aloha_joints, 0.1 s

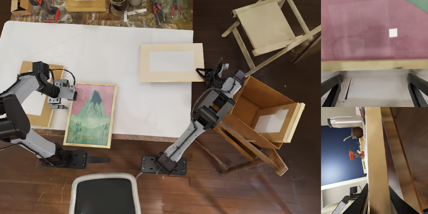R joints -38 147 105 -53 -77 -2, 458 -380 46, 58 78 -22, -18 -14 -97, 21. L joints 14 106 61 -48 11 105, 295 269 14, -1 -20 -98, -100 1 1, 98. Camera 20 -223 1039, 24 2 -97, 6 -100 -1
[0.245, 1.858, 1.064, -0.834, 0.198, 1.832, 1.00, -0.660, 2.565, 1.829, -0.928, -1.344, -0.038, 0.22]

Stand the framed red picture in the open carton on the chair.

[0.246, 1.851, 1.036, -0.808, 0.165, 1.822, 1.00, -0.660, 2.459, 1.875, -1.034, -1.228, -0.046, 0.00]
